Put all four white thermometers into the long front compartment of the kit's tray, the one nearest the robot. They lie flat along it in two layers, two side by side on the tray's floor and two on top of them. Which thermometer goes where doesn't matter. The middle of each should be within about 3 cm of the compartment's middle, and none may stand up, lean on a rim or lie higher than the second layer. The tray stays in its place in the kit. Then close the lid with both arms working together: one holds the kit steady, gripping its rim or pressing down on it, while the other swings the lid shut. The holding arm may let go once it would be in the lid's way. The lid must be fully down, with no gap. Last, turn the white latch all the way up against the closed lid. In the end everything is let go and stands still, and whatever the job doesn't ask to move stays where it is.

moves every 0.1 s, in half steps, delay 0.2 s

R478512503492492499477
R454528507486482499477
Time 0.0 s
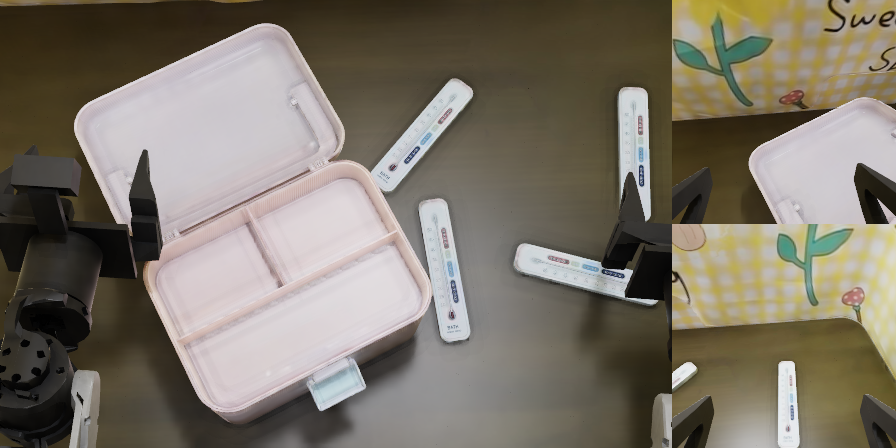C573 R571717326508535593600500491089e553706168 L448713333508535593600501491090e441706174

R439534510484478499489
R441538512484478499500
R449534509486482499500
R449532509488482499500
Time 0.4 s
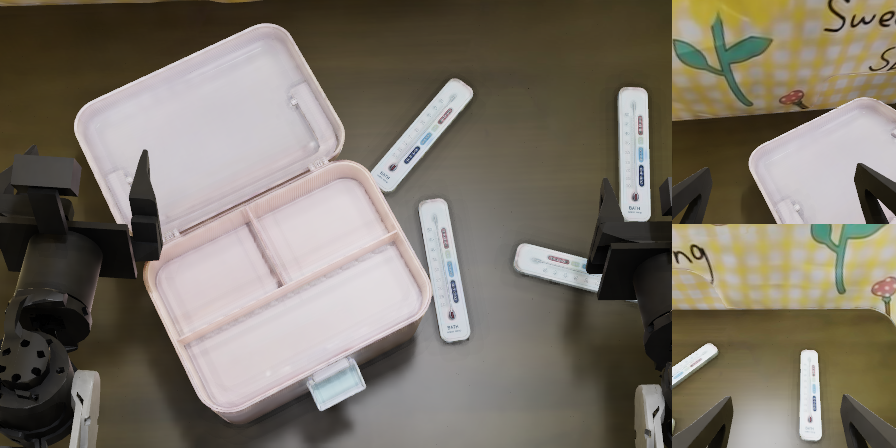C573 R562721327499543590600499502066e557707170 L448713333508535593600501491090e441706174

R445538510486482499500
R447538510486482499500
R447536510488482497500
R443536510488480497500
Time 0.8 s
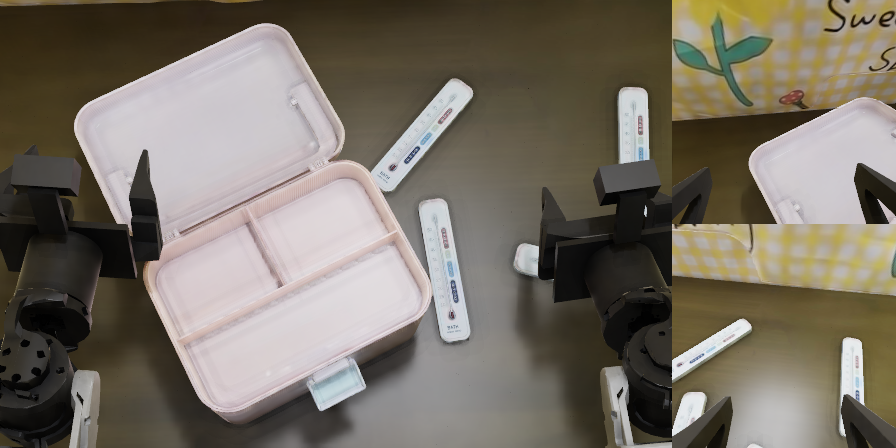C573 R551728329488552585599498515066e561708175 L448713333508535593600501491090e441706174

R445536510486482497500
R447536510486482497500
R447534512488482497500
R451534509490482499500
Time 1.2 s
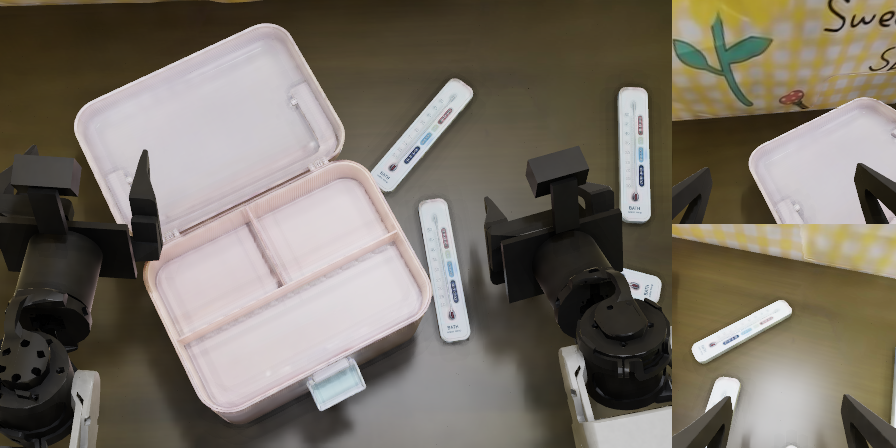C573 R539736330480560577596498527066e565710181 L448713333508535593600501491090e441706174

R470522506494490498500
R480520505494492498500
R478522503492490499500
R476524504492490501500
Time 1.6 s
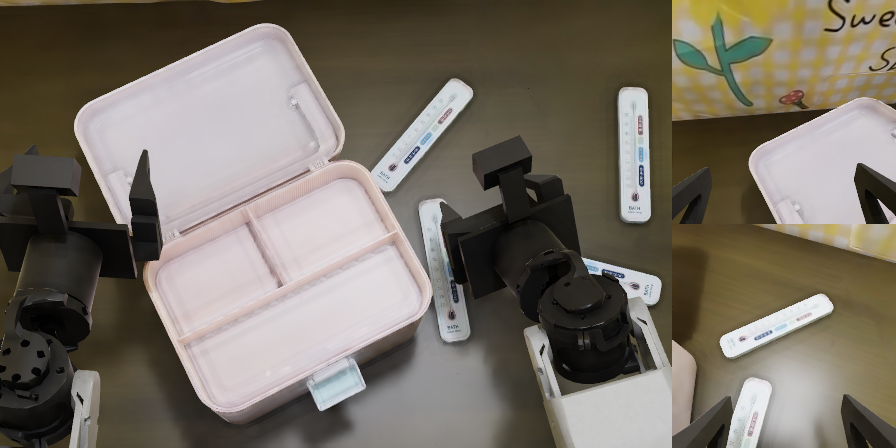C573 R531741332473565571593498537066e568711187 L448713333508535593600501491090e441706174

R482518503496494500500
R486516501496494500500
R484514499496494500500
R488512501496496500500
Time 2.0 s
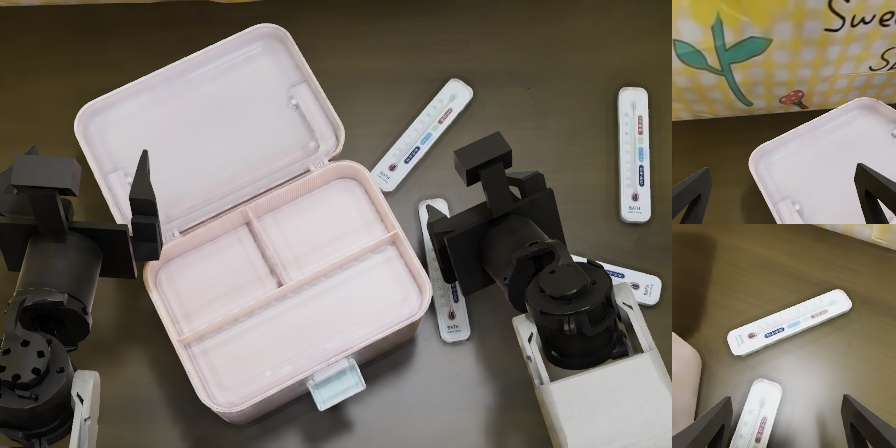C573 R527745332470568567591499542066e569712191 L448713333508535593600501491090e441706174

R488512503496496500500
R486514501496494500500
R490510499
R496506500
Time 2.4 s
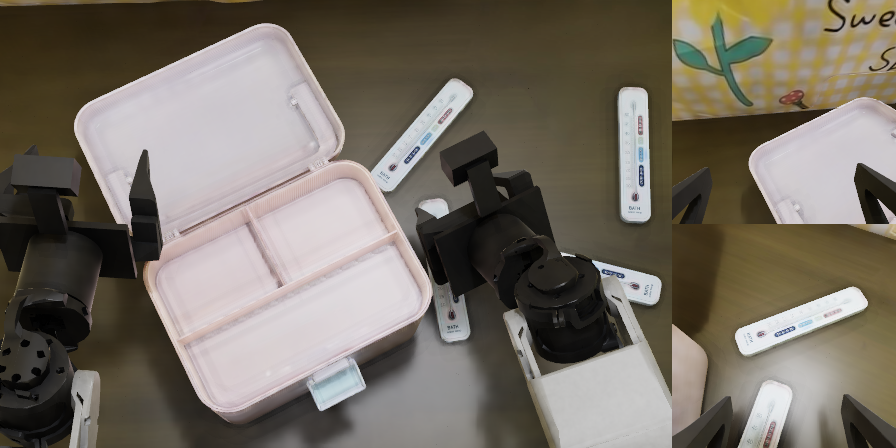C573 R525747333469570565590499544066e570712192 L448713333508535593600501491090e441706174

R498502498
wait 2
R498502498
hold
R498516494
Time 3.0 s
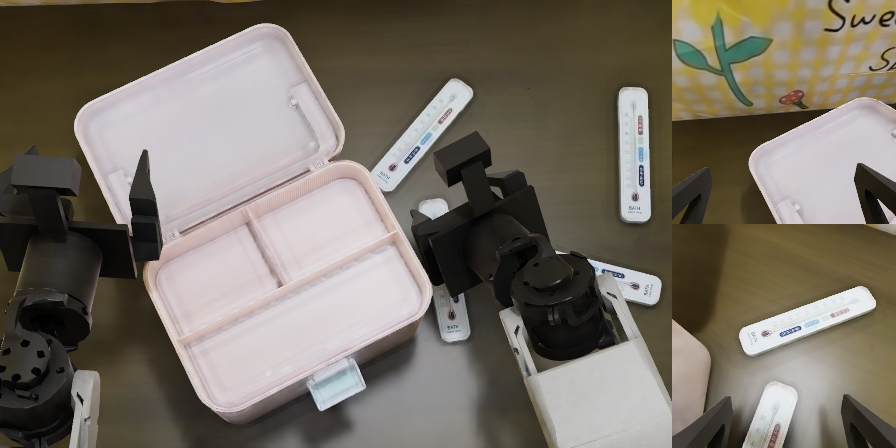C573 R524748333468570564589499546066e570712193 L448713333508535593600501491090e441706174

R499530488
R501538486498502500500
R503538482
R499538488
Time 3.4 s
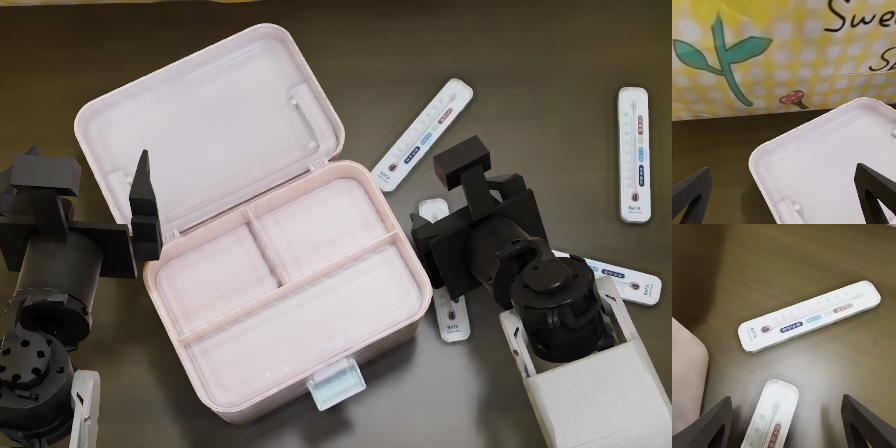C573 R524751332468570563589499546066e570712193 L448713333508535593600501491090e441706174

R498538496
R500530500
R498520500
R496514500
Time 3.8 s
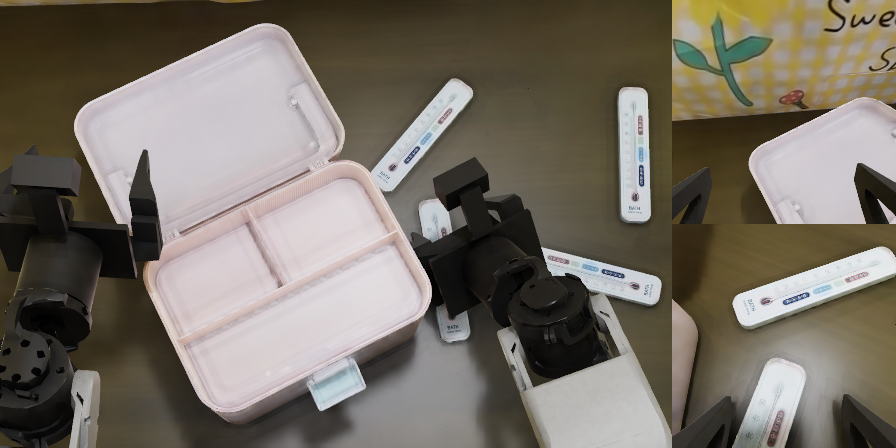C573 R525758330468571563589500545066e570712191 L448713333508535593600501491090e441706174

R496514500
R496510500500502500460
R498508498500502500460
R500506498500502500460
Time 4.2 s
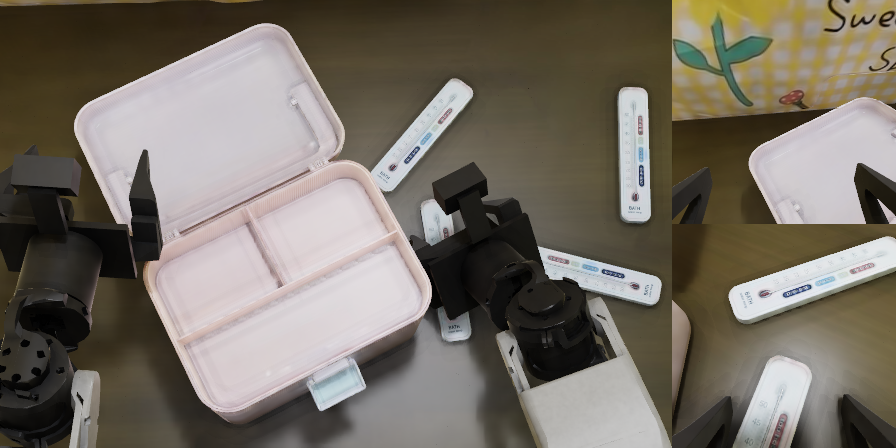C573 R524760330468570563589500546059e569712191 L448713333508535593600501491090e441706174

R502506498498502498468
R500504498498500498471
R502506498498500498471
R504504498500502498471
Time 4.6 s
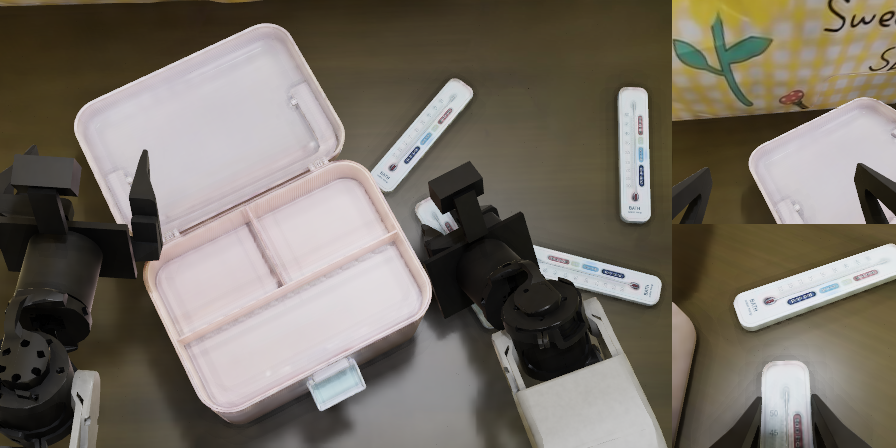C573 R524760331467570564589500545029e569712191 L448713333508535593600501491090e441706174

R502504498
R502506498
R504486498500492506490
R506464500501486512490
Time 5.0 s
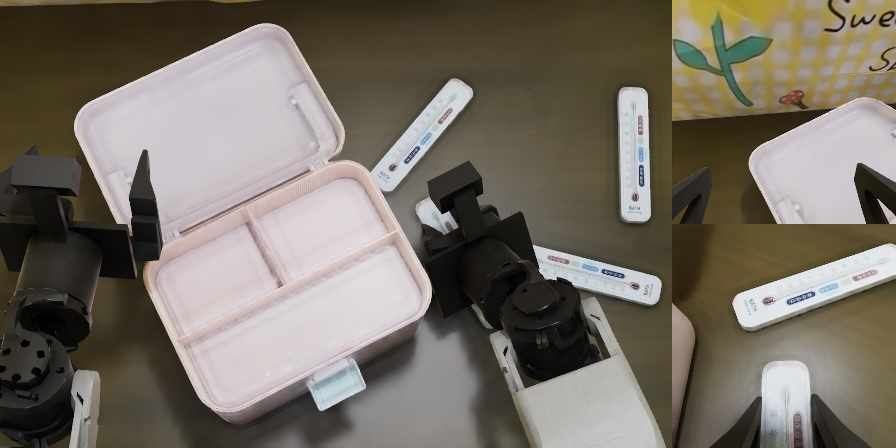C573 R524760331468570564589499545029e569712191 L448713333508535593600501491090e441706174

R510448503505478522490
R513438511510476525490
R509440513512474527490
R505440514512476527490
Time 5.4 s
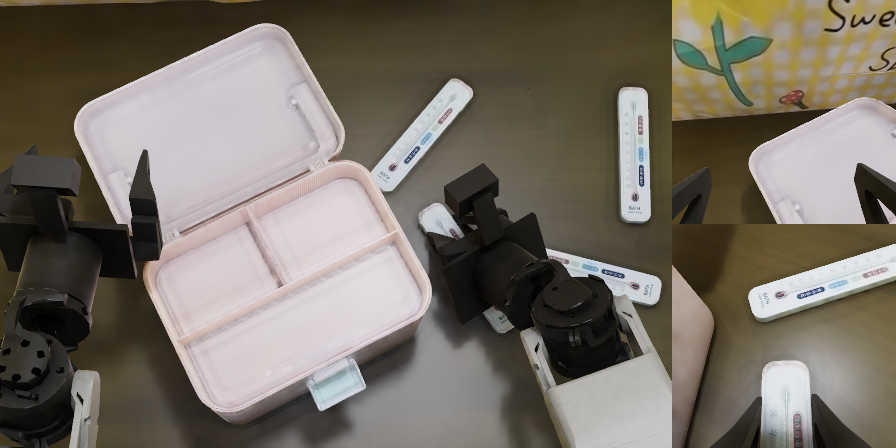C573 R525757328455567559584509554029e575711192 L448713333508535593600501491090e441706174

R501444512514474525490
R499448508514474525490
R498448506514474523490
R494446506514472525490
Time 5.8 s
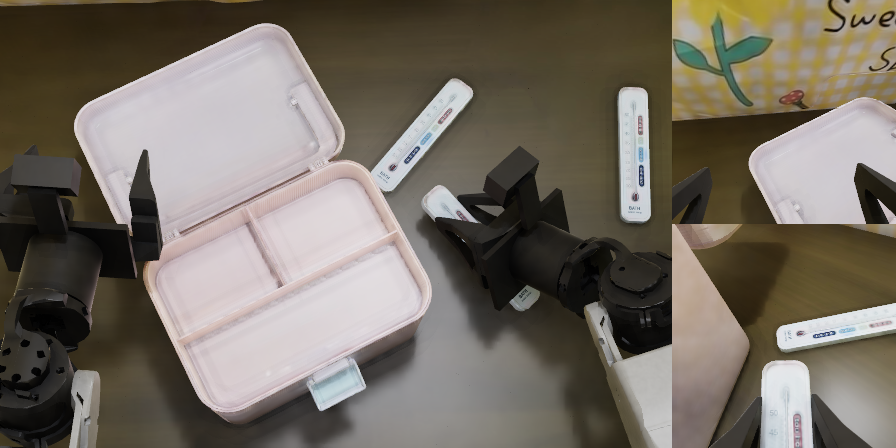C573 R525747329433553552570520569029e585709195 L448713333508535593600501491090e441706174

R490444507516470523490
R490444507517472521490
R486442503517472521490
R478442499517470521490
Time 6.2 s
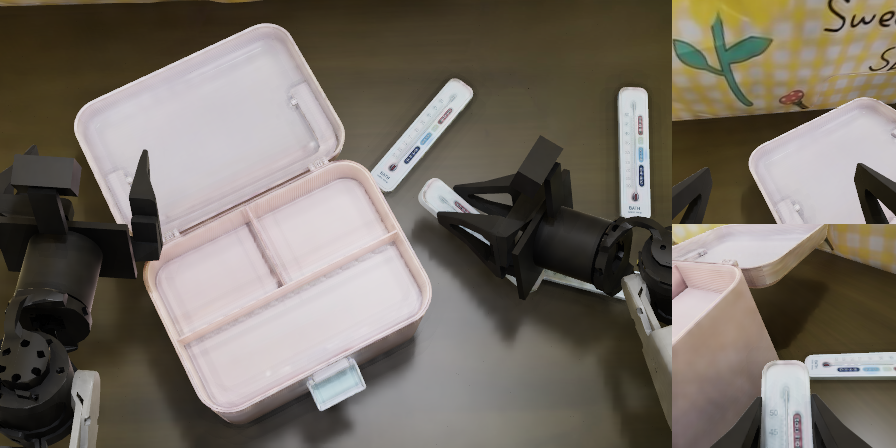C573 R523739329416537541551524583029e591708201 L448713333508535593600501491090e441706174

R474444498519470517490
R474440498521470517490
R470440494521468515490
R465440492523468513490
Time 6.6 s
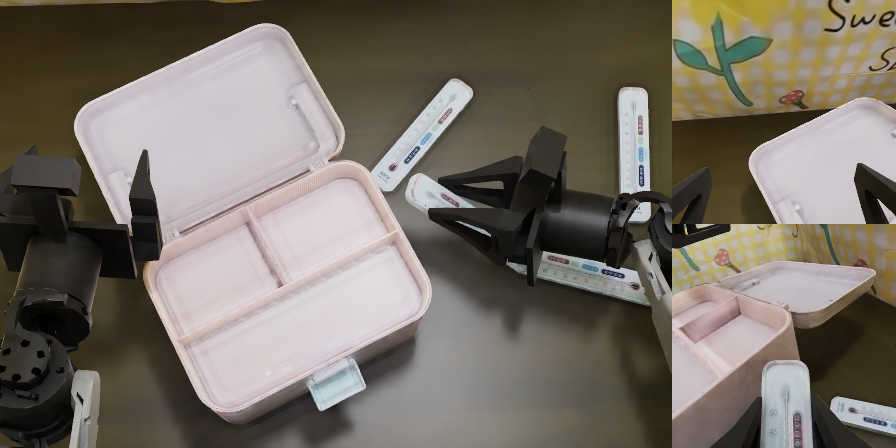C573 R519730327406522525529520593029e594707208 L448713333508535593600501491090e441706174

R459440489525468508490
R455440485524468506490
R449442479524468502490
R444444476526468500490
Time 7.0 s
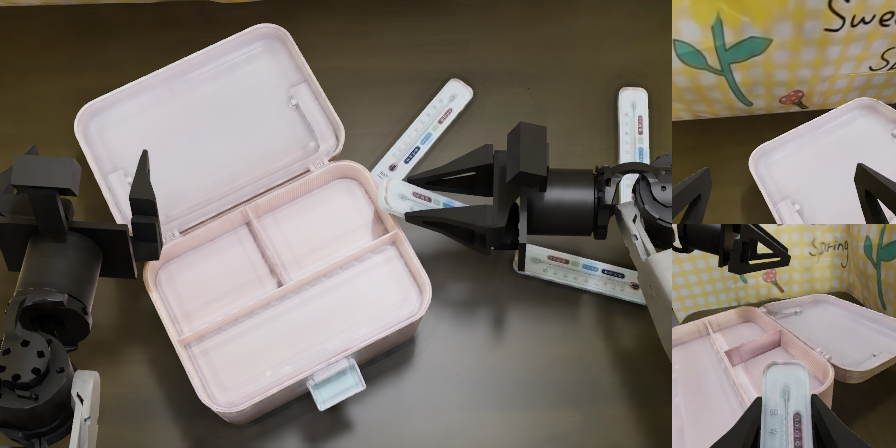C573 R512721324401513505506509599029e594707217 L448713333508535593600501491090e441706174

R440448468526470496490
R440452466526474492490
R456462475518482495490
R456472471515482491490
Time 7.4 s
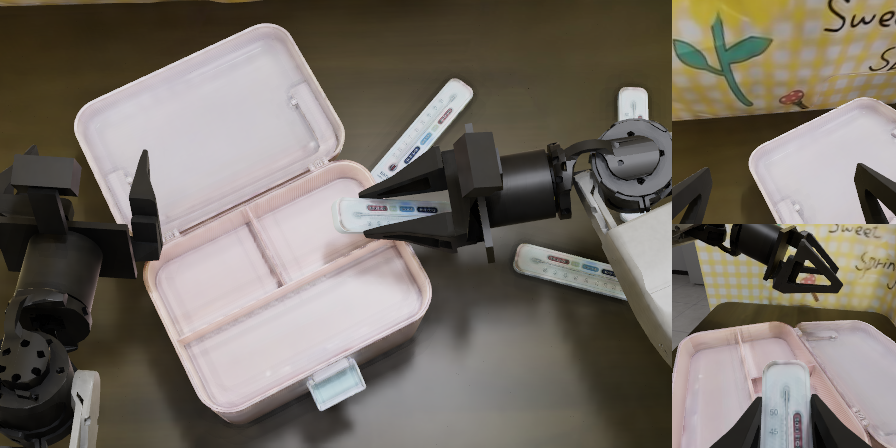C573 R502715318402518487486496599029e594706224 L448713333508535593600501491090e441706174

R447478463517482483490
R456480467515484487490
R457478463513486487490
R462492464511488479490
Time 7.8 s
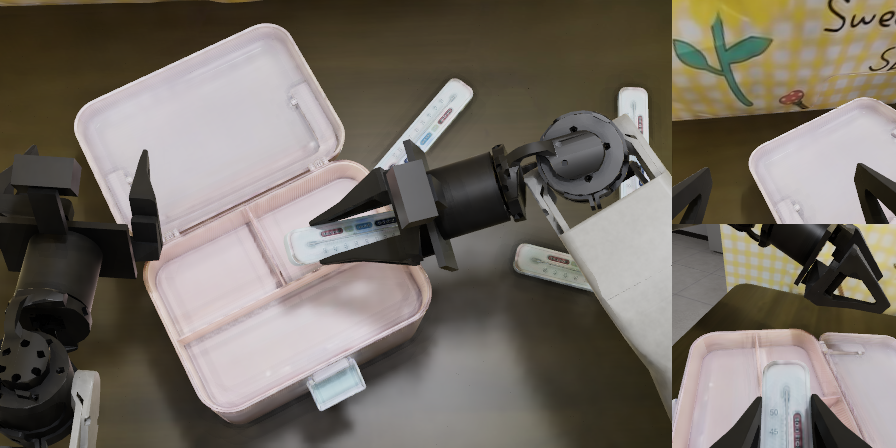C573 R492713311407529478473488596029e594706228 L448713333508535593600501491090e441706174

R464494464509488481490
R472492470507488488490
R482498477505490488490
R483500479503490490490
